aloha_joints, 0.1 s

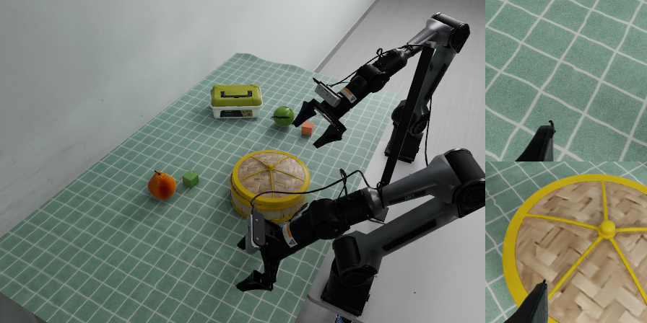R joints 54 75 -44 -6 8 6, 225 7 192, 49 66 -58, 81 -59 0, 99. L joints 29 47 -13 -6 14 6, 201 407 103, 63 34 -70, 48 -88 0, 99. Camera -41 859 840, 36 -67 -65, -88 -48 1
[0.510, 0.822, -0.230, -0.110, 0.241, 0.109, 1.00, 0.946, 1.308, -0.763, -0.109, 0.147, 0.107, 0.99]

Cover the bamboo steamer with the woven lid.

done
